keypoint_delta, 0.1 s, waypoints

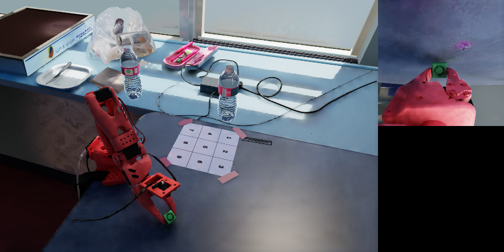R -37 507 303, 50 65 -58, 75 1 66, 21. Camera 529, 1 65 76, 100 -1 0

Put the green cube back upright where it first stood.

R499499499489500489513500510
